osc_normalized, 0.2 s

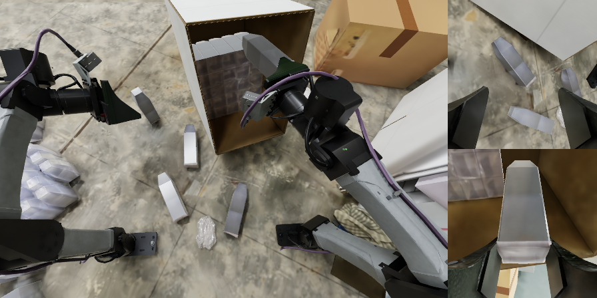R 397 -173 377, 92 36 -16, 16 4 99, 49. L 362 235 276, 43 -75 -50, -56 -65 51, 87. Camera 54 -6 728, 37 -4 -93, -5 -100 3

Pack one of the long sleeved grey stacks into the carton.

[0.038, 0.008, -0.010, -0.007, 0.004, 0.005, 0.83, 0.089, 0.091, -0.058, 0.105, -0.096, -0.031, -1.00]
